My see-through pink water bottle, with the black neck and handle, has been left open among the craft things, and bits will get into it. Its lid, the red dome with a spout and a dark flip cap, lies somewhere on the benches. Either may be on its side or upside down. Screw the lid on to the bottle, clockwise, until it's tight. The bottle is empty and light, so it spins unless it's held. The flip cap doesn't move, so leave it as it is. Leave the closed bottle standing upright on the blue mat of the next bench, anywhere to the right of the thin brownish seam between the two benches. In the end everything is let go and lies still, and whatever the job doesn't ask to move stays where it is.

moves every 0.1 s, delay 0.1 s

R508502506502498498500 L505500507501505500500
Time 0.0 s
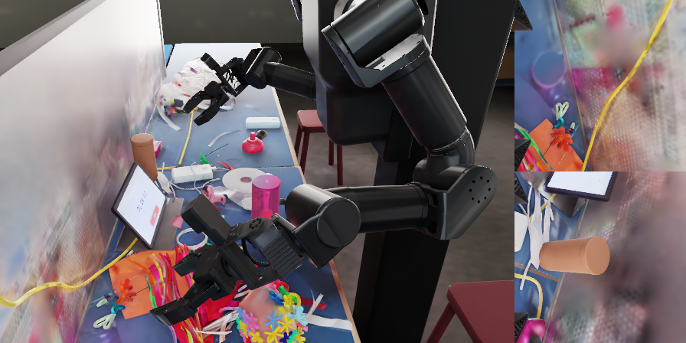C530 R441645584427558465456499590103e560602561 L455646392420559515519501598104e586598413

R517505512503497496500 L509500515501509501500
R534510526507494491500 L520503527501518501500e519480470
R547515534510492487500e525474539 L529504540503525500500e521475461
R553516541512491486500e527469542 L537508543502529499500
R557518540512490485500 L535507545502529500500
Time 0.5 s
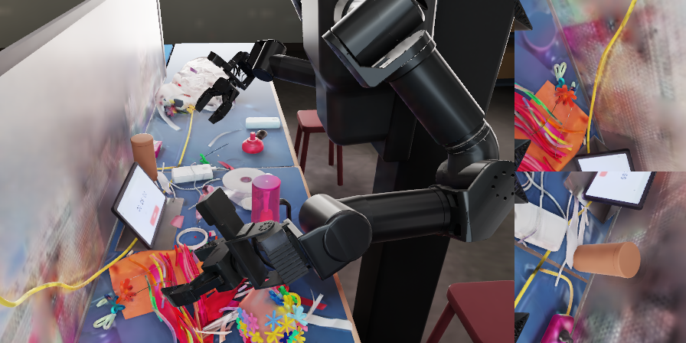C530 R454649594438570464447496585103e566596570 L463645406427555540547499588104e590592403

R556517540511490485500 L535507545502529500500
R555516540511490486500 L534505545503529501500
R555516540512490486500 L533505545503529501500
R556516540512491485500 L532504545503529501500
R555515539511491485500 L529502545503529502500
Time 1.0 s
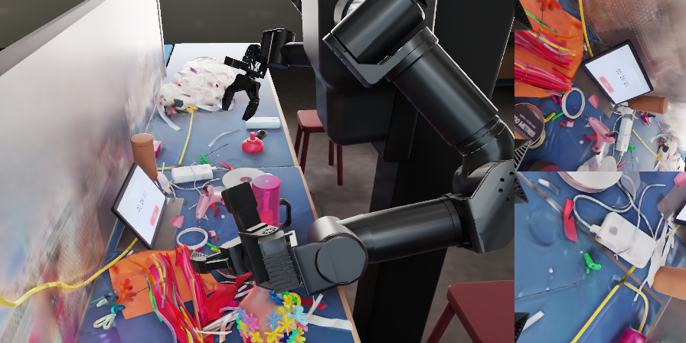C530 R481657613464589472431495572103e574583583 L480647430457550575585496552104e589588391

R554516538511490486500 L529502544503529502500
R536526524509492489500 L529502545502530502500
R519535511506495491500 L528501545502530503500
R506532499503496494500 L524506544503527503500
R499522497501498497500 L521513542503525502500
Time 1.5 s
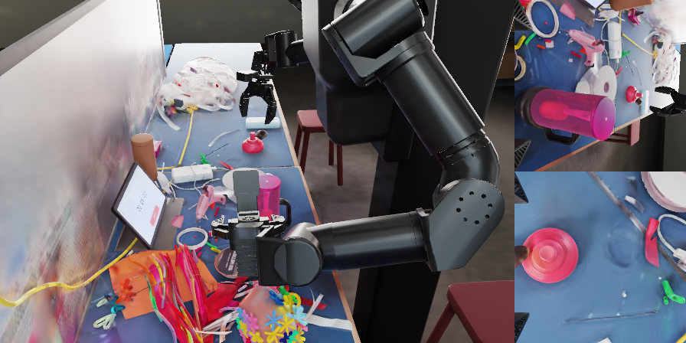C530 R499669626486598483422499562103e574576590 L497648454500545589600498501104e577591385

R497511497 L513524537502518502500
R498503499 L505531533502512502500
R499500500 L503525523502507501500
L500516515501504501500
L498507506
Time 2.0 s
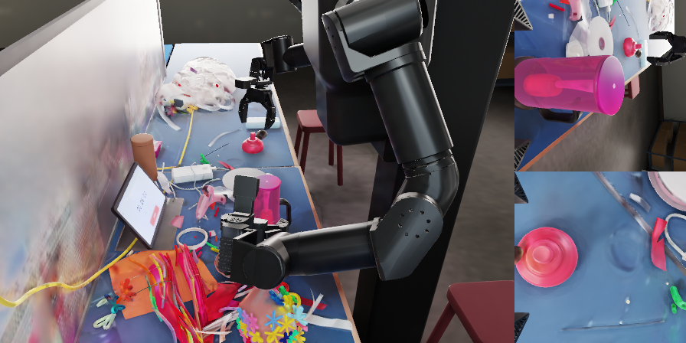C530 R499673625488598484421500561103e572577590 L504660469522542588597500476104e564599391

L498502503
hold
hold
hold
R499507498 L501500508501503499500
R498514496501501500500 L502500515502506499500
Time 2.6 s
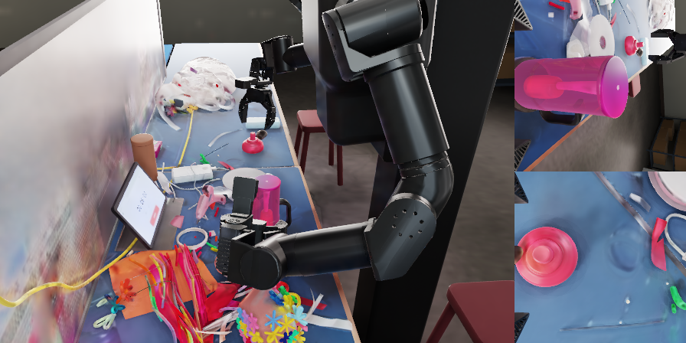C530 R499674625488598484421500561103e571578590 L504661470523542588597500474104e562601393

R498522494501502499500 L503502523503507500500
R498527493 L504504527503507500500
R497527493 L506506527502504500500
R497526494 L506508525
R497521496 L507508521
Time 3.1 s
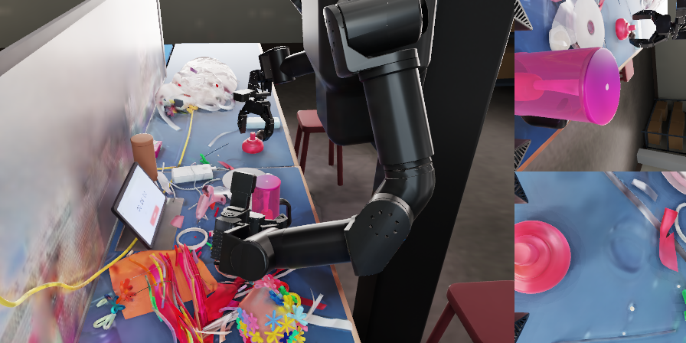C530 R497685623488598485422500562103e568582589 L507664481532539587594501465104e557604399

R498518497 L506506518
R498512498 L504504512
R499507498 L503503507
R499503499500501500460 L501501503500500499460
R500501500500501500460 L500500501500500500460
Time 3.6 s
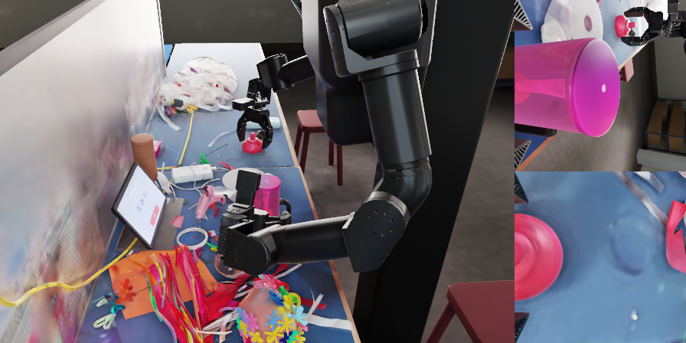C530 R497692622488598485422500563101e564584588 L509666488532539587594501465102e557605403

R500501499500500500460 L500500500500500500460
R500500500500500500460 L500500500500500500460
R501500500500500500460 L500500500500500500460
R501500500500500499460 L500500500500500500460
R501500500500500500460 L500500500500500500460
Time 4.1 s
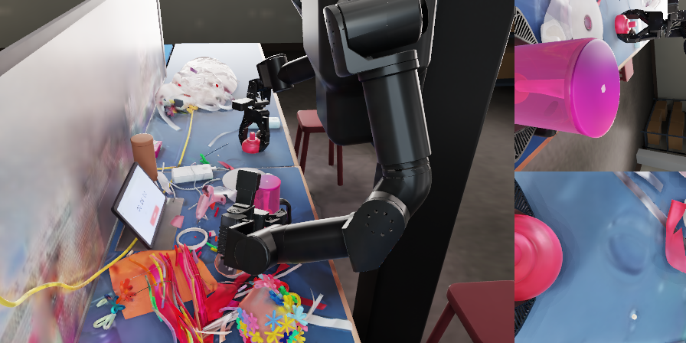C530 R497692622488598485422500563080e564584588 L509666488532538587594500465076e557605403

hold
hold
hold
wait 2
R500492500 L500492500
R500485500 L500483500
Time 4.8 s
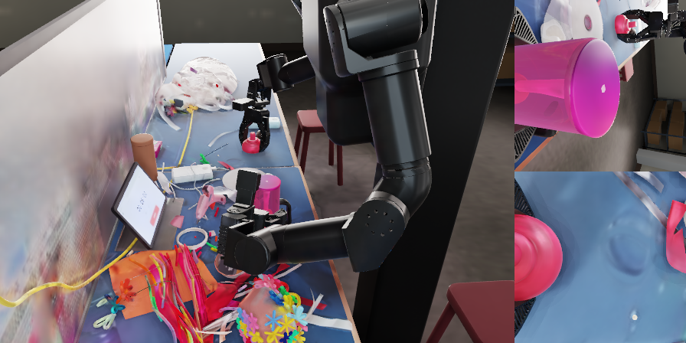C530 R497691622488598485422500563080e565584588 L509666488532539587594500465076e558605403

R500470500 L500465500
R500459499 L501453500
R497455493499499502490 L502445500
R496456486496498504490 L503444500
R494461472490496508490 L501447500
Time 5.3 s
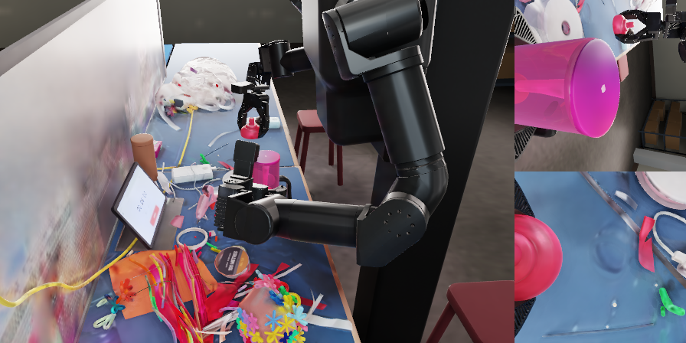C530 R496674619486598483422500562080e572580588 L508646488532539586594500465076e563603399

R491464464486495512490 L498450500
R491468458484494513490 L491460502506496494490e497498494
R490468457484494513490 L485467504511493487490e495501500
R489469456484494514490 L477481503513491482490
R489469455484494514490 L471484505516489480490
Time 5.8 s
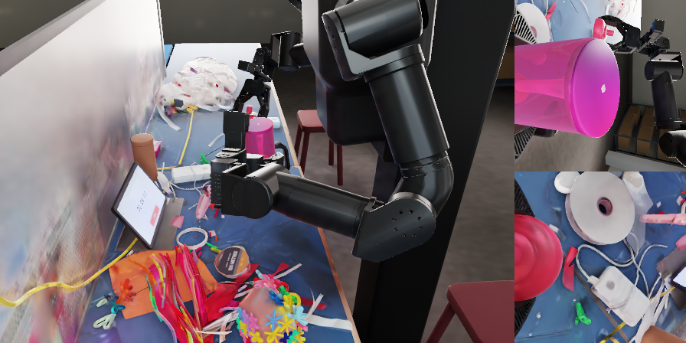C530 R490656598470584455416498554080e579579583 L504625489531525592595491471076e564602397

R488469455483494513490 L469488506517488479490
R486468454483494514490 L468488506517488479490
R486468453484494514490 L468488507517488479490e493506516
R488469452483493513490 L468488507517488479490e493505513
R487468452483493514490 L471491506517490479490
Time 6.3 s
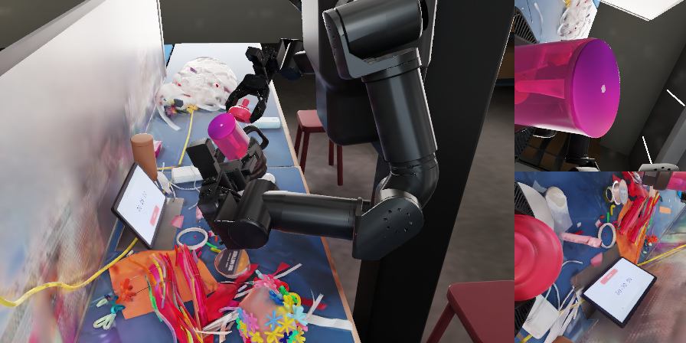C530 R485639575458557429411492546080e581584576 L489618492512486598591461483076e562606408

R486469452483493514490e496506496 L470489506518489479490
R487469451483493514490e495504499 L469488506518489479490
R490471452484493513490 L470488506517489478490e501502514
R489470451483493513490 L470489506517489478490e502501511
R487467450482493514490e486513494 L474492506516490479490
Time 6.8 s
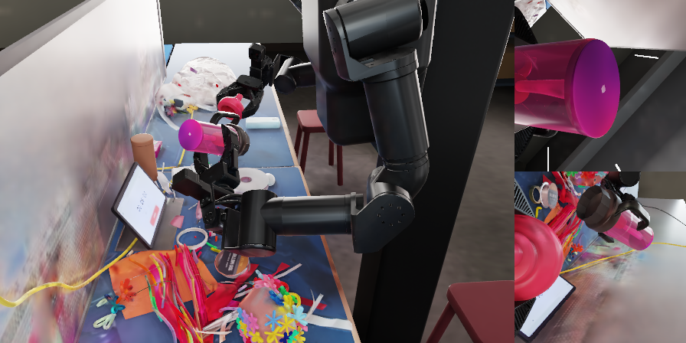C530 R479623551458522412410483539080e578588573 L473611495482457589573434483076e562608418

R486472454484494513490e484511498 L473491506518489479490
R489480457487493510490 L472490505518489478490e510499524
R488489463493496506490 L474491505516490480490e509498517
R487495468497499503490 L479492506514491483490
R490499475e495501502 L486494505511494488490
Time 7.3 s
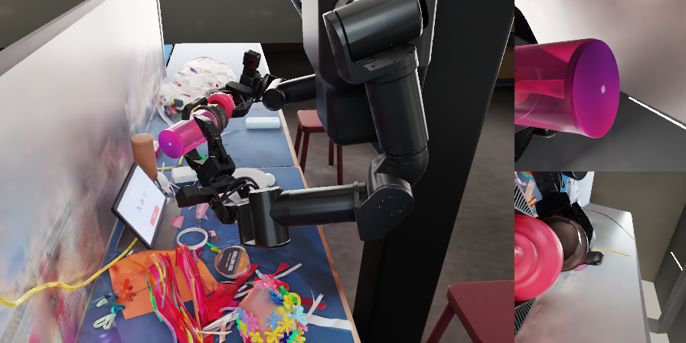C530 R473612531463496407410475536080e572594569 L458607497449447568550418473076e565607427

R491501478e495500506 L493496503507496492490e503499501
R496503484 L496499500503498496490e500501491
R497501489 L502501502
R498500494
R499500497e498499504 Le498501495
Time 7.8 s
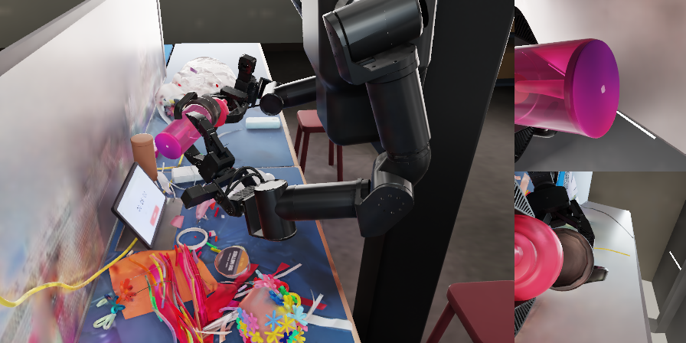C530 R470613523463495407410475537080e570595569 L455606498440447560542415468076e566607429

R499499498e499498505 Le498501495
hold
hold
hold
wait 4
R500493496500499499505
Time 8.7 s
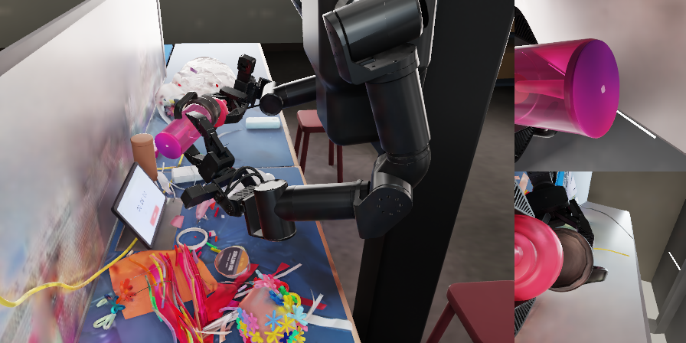C530 R470612522464495407410475536080e570594570 L455606498440447560543416468076e566607427

R501486492
R501481488
R501481487
R500489490
R498498492e500497504
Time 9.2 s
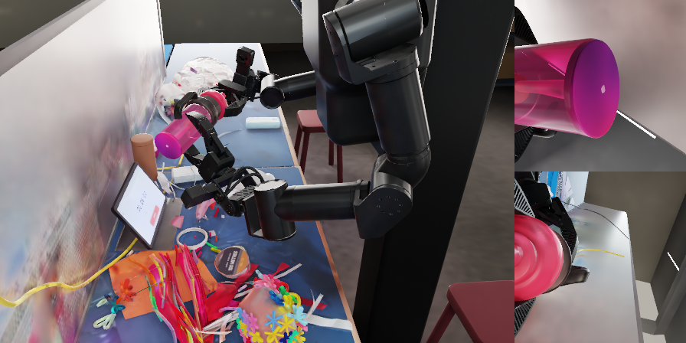C530 R470605517464495407410476536080e572593571 L455606498440447560543416468076e566607427

R496502491e498499503
R497502489
R495502487
R494503485
R495502487
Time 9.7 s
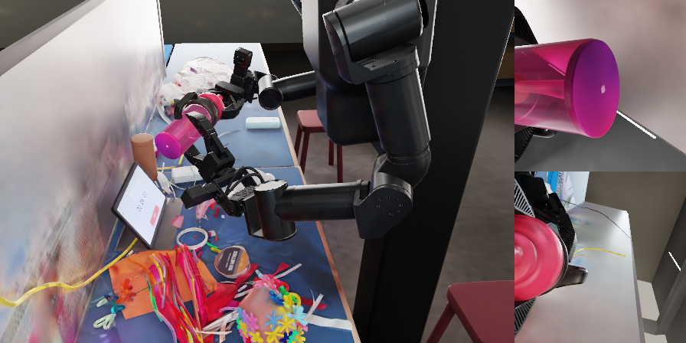C530 R467606513464496407410476536080e571593571 L455606498440447560542415468076e566607427

R496502490
R498501494
R500501496e499499503
R501501497e500498504 L501499502
R501501498 L502499503
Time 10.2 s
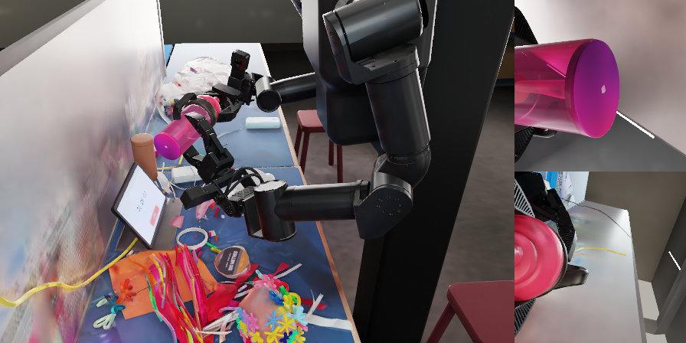C530 R466606510464495407410476536080e570594571 L454606497440447560543416468076e566607427

R501501498 L502500503
R501501498 L502500502
R501501498 L502500502
R501501498 L502500502
R501501498 L502500502
R501501498 L502500502
R501501498 L502500502
R501501498 L502500502
R501501498 L502500502
R501501498496501488500 L502500502
R501501498491503477500 L502500502
R502501499486506465500 L502500503
R502501500482507458500 L502500503
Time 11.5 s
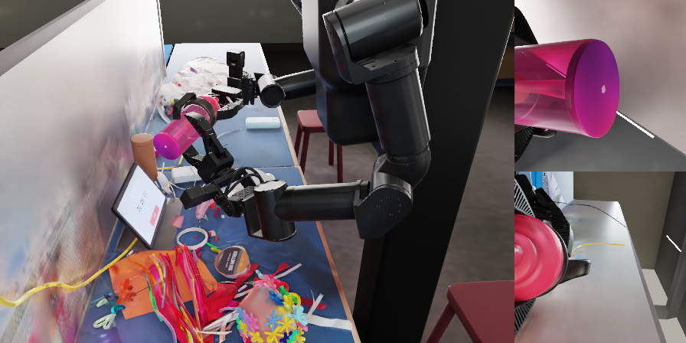C530 R465606510459495409409502541079e573591573 L454606498440447560543416468076e566607427

R502501500481507456500
R502501500481506456500
R502501500482506456500
R502501500482506456500e504498498
R502501501483506459500e500504495
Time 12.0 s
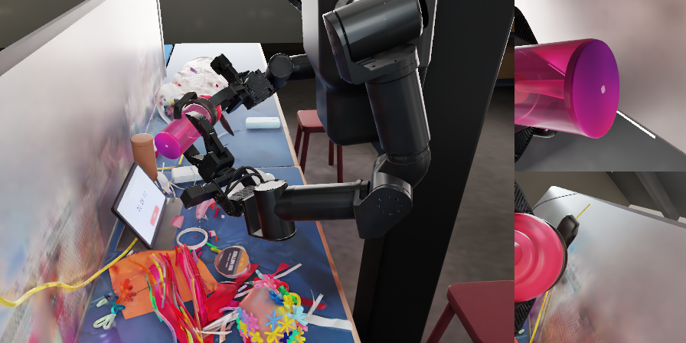C530 R465607510445502416451580535079e580583577 L455606498440447560543416468076e566607427

R500500501484505463500
R499500501487504471500
R499500501490503477500
R500500501493503484500
R501501500496501490500 L499501498
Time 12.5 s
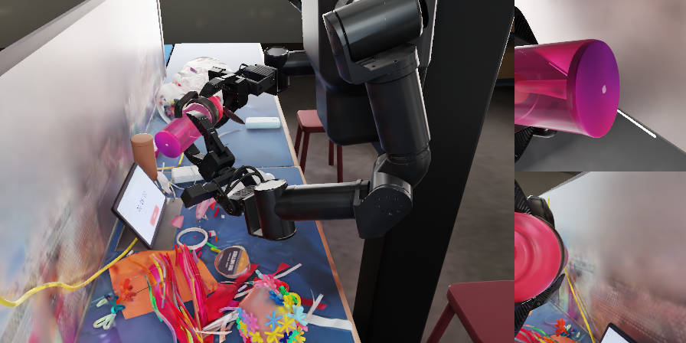C530 R465607510443515419506599514079e580583578 L455605499441447560543416467076e566607427

R501500499498500495500 L499501498
L499501498
L499501498
L499501498
L499501498
L499501498
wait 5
R500500501500500500490 L499501499499500500527
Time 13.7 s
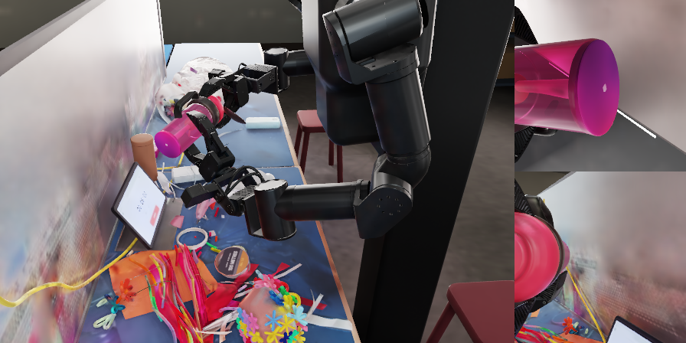C530 R465607510444516419512599511080e579582579 L455605499441447560543416467077e566607427

L499500499499500500527
L499500500500500500524
L503497505502501500512
L502498504
L501499502
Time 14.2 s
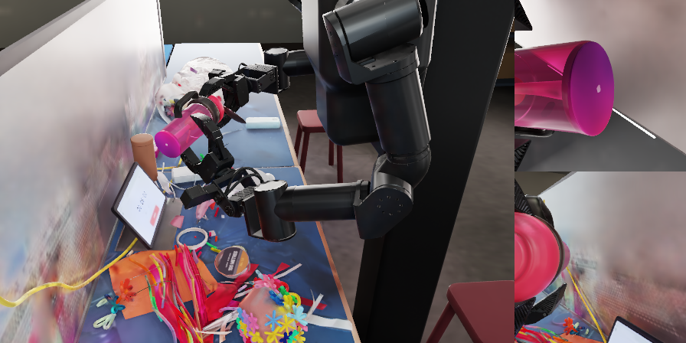C530 R465607510444516419513599511080e579582579 L455606498440447560543415468103e566607427

L501499502
hold
hold
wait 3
L507506493
L514512486
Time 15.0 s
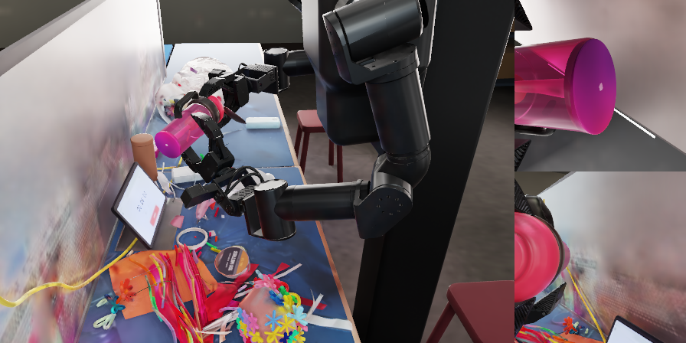C530 R465607510444517419513599511080e579582580 L455605498441446560543416467103e566607426

L523524476e510497471
L529530469e511495464
R498500506502500499490 L531533472497501499500
R497501512504500498490 L528529474
R494502529510500496490 L519520481
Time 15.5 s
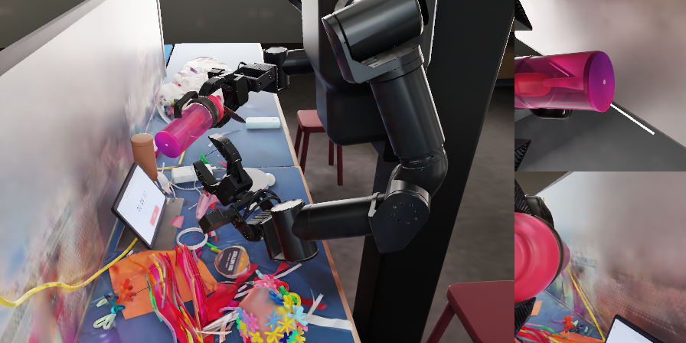C530 R465607511444518419513598513080e578581582 L467615486441446560543416467103e570605416

R492504542515499494490 L512515488
R488505556521499493490 L505507494e497499487
R488506563523498491490 L502504497e495499487
R488505566524498491490 L501501501
R488506566524498491490
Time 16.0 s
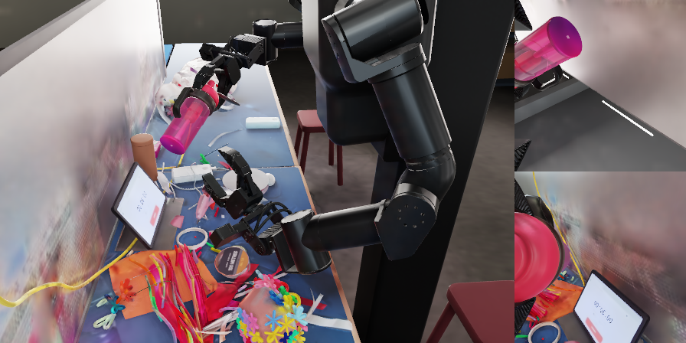C530 R460609536450549428524587543080e571568597 L471620482440447560543415468103e572604411

R496507564522499491490
R503508563521499492490
R516512560520499492490
R524513558519499492490 Le495500493
R530515557518499492490 Le494500492
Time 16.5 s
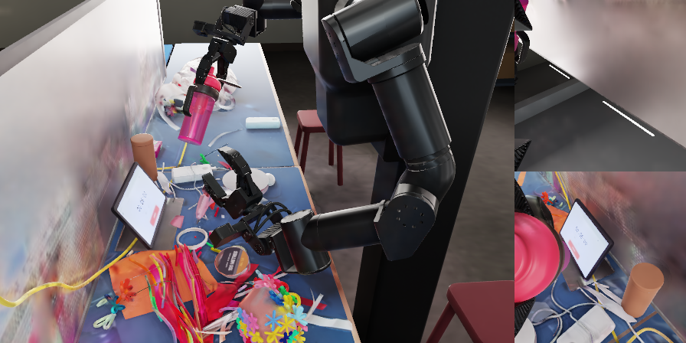C530 R462613567462579452533560573079e564554607 L471620481440447560543415468103e571604410

R531516558518499493490 L501501501
R532516558518500493490
R532515558518500492490
R532514557518499492490
R532514556518499492490
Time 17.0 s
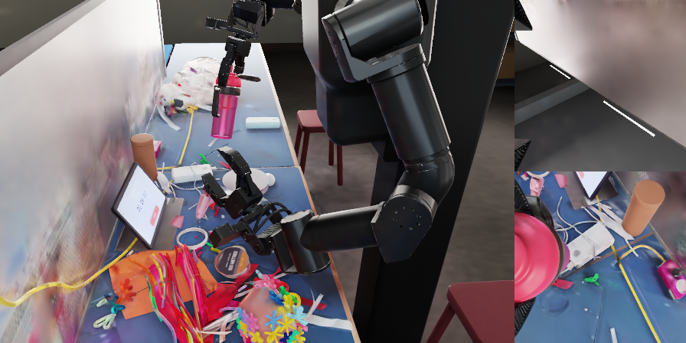C530 R478621596474595480537529588079e568549606 L471620482440447560543415468103e570604408

R528520547516500493490e508490499
R523525539514500494490e507491499
R517534523509500495490 Le495500494
R510542510505500497490 Le495500494
R505544501 L501501502
